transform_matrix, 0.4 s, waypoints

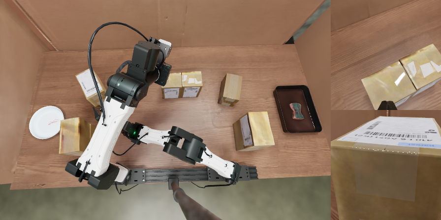R 336 336 158, 76 65 -3, 66 -76 1, 93. L 384 48 378, 68 -36 -64, -46 -89 0, 0. Camera 34 43 908, 32 0 -95, -3 -100 -1
right matrix: 0.015 0.655 0.755 0.336 0.021 -0.755 0.655 0.336 1.000 0.006 -0.025 0.158; gripper: 0.093
left matrix: 0.565 -0.464 0.682 0.384 -0.296 -0.886 -0.358 0.048 0.770 0.000 -0.638 0.378; gripper: 0.000

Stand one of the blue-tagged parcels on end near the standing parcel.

right matrix: 0.015 0.650 0.760 0.362 0.020 -0.760 0.650 0.360 1.000 0.006 -0.025 0.158; gripper: 0.094
